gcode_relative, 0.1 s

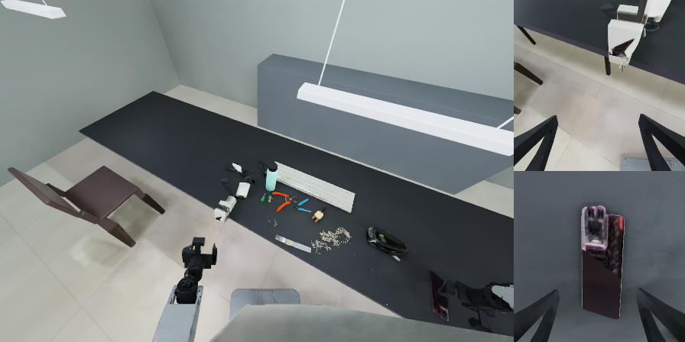R 144 -752 57, -1 0 -100, 50 86 -1, 81. L 328 299 136, 78 7 -62, -1 -99 -13, 89. Base. Camera 158 61 916, 60 0 -80, 0 -100 0

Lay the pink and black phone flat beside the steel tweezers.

T1 G91 G1 X3.7 Y-4.3 Z0.5 A-0.2 B0.1 C0.1 S82.3
